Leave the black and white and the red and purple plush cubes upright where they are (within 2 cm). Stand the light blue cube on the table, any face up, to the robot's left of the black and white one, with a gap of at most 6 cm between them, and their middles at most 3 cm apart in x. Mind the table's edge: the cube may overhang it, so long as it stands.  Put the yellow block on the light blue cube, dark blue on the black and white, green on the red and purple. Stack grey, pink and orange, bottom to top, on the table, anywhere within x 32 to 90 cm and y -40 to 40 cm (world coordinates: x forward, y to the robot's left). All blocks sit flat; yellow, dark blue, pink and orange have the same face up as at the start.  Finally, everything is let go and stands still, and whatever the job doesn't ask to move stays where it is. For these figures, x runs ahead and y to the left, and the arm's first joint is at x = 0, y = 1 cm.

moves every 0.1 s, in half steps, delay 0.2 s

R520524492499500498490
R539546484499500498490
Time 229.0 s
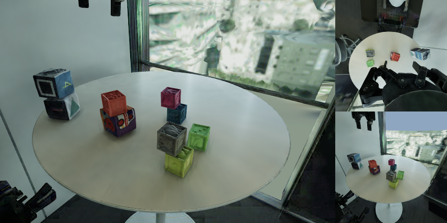C529 R462511366488599502415489551087e393438272

R572586471500500494493
R602616459498498490500
R616636451497498488500
R619644448497498488500
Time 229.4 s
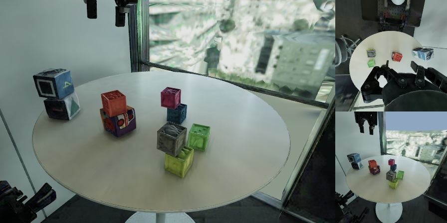C529 R469520363490599502415490552077e396438275

R617644448497496488500
R618642450497496488500
R616640451497496488500
R615640454497496488500
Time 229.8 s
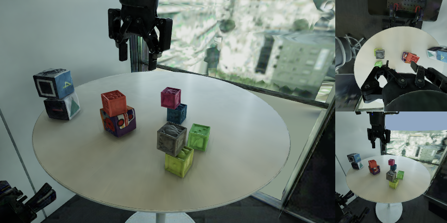C529 R487541356494600501415495553077e403438281

R598628460498496490500
R580614468499496492500
R551574482500496494500
R527538493
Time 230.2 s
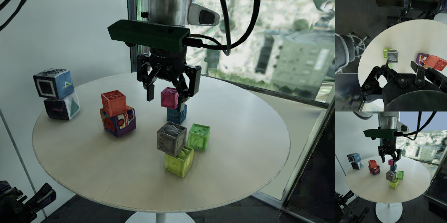C529 R502563349499600499415500553077e413441290

R514508503
R509494505
R509490505
R508490503
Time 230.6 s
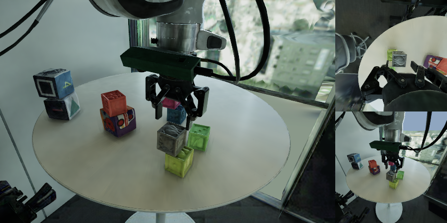C529 R504567348500600498415501552077e416443294

R505492502
R503494501
R500496500
hold
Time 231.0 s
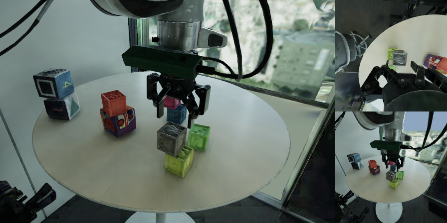C529 R505566349501600499414501551077e416443293

hold
hold
hold
hold
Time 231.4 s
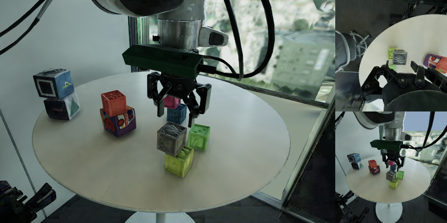C529 R505566349501600500414501551077e416443293

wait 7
R496530500
R494558500501502502500
R493580499
R496592500
R500570500
R504544505
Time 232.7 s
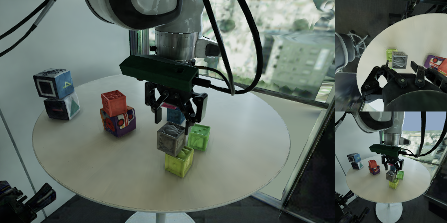C529 R503573348500600501415500552077e418444295

R506520509
R506506510
R506502510
R506504510
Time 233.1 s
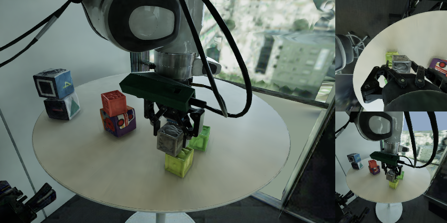C529 R503579347500600500415500553077e420445298

R506504509
R505504507
R506504504
R507504501
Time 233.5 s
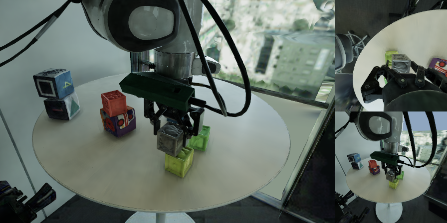C529 R503579348500600500415500552077e420445298

R507502501
R504502500
hold
hold
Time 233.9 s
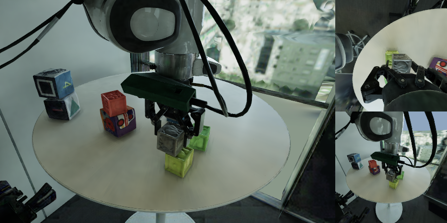C529 R504579348500600500415500552077e421445298

hold
hold
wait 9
R497498499500500500460
R497498499500500500460
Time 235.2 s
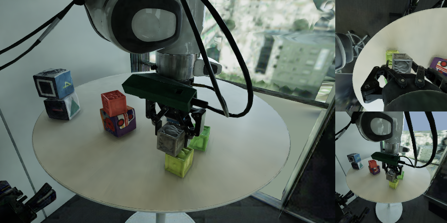C529 R504579348500600500415500552077e421446299

R497498499500500500460
R497498499500500500460
R495468509500500500460
R490440517498500501460
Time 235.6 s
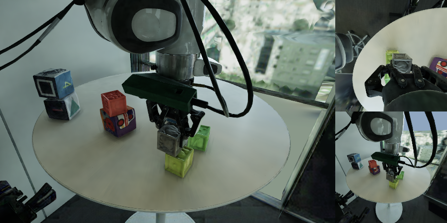C529 R504579348500600500415500552050e420445298

R469430567498500501460
R449430613497500499460
R438496630
R438564629495502498490
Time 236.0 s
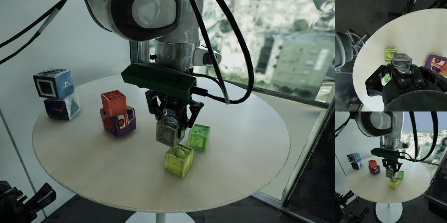C529 R500571359500600502414498551050e419445299

R460614583493502499490
R491642547493504499490
R513612521495504498490
R522568511497506497490
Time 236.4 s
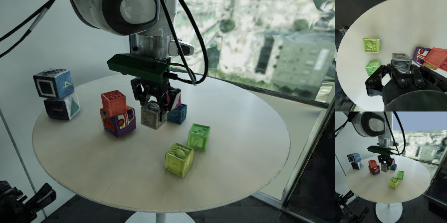C529 R491583371499600500413499550050e420448305

R520528511499506496490
R516504513501504497490
R513496510
R509498507
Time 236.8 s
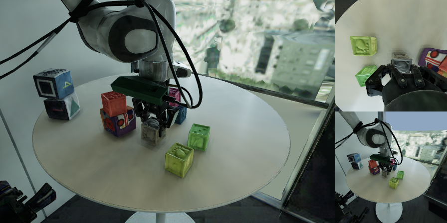C529 R492589372499600499414500551050e423451310

R508502503
R504504500
R504506499
R504506499
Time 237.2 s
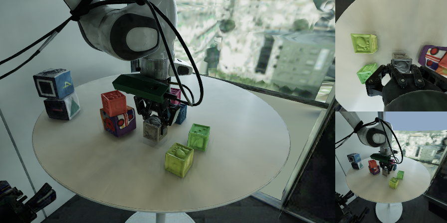C529 R493588373500600500414500552050e423451310

R502504499
R503502501
hold
hold
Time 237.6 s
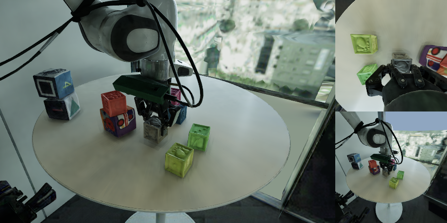C529 R493589372500600500415500552050e424452311

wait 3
R498516501
R498532501
R497532499
R497526499
R496512501
R497502503
